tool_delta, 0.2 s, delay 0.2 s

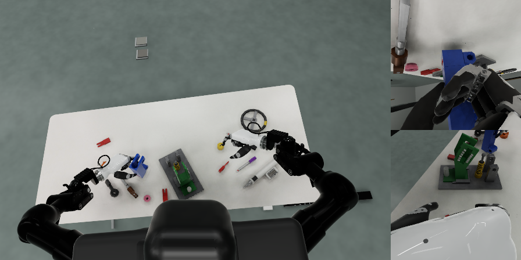R 118 1054 381, -71 58 -39, -48 0 88, 55, tips -36 107 225, -28 177 203, -40 120 159, -60 125 150, -80 130 142. L -279 1149 332, 82 57 -9, 22 -16 96, 37, tips 36 117 224, 31 171 207, 41 123 159, 61 128 151, 82 135 145. Camera 1224, -1 91 41, 100 2 0

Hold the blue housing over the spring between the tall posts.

R500500500500500500503t500500500i500500500m500500500l500500500 L505499507501499500463i500500500
